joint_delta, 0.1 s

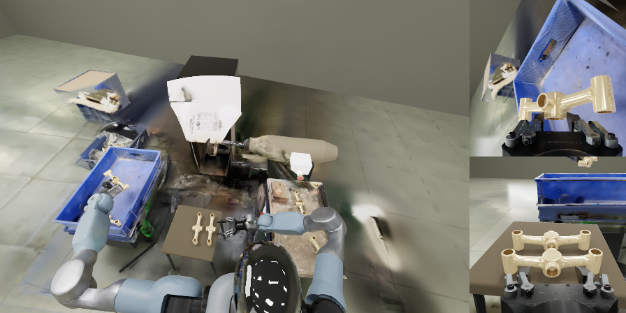R joints -155 -70 77 84 76 25 -17, 397 182 512, -6 92 -38, 100 6 0, 67. L joints 46 -3 -8 -65 -20 12 17, 535 829 668, 73 43 -54, -29 -51 -81, 34. Camera -49 73 1656, 67 4 -74, 10 -99 3

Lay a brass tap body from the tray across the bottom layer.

R531540493541504489500509 L608635574384389441344466
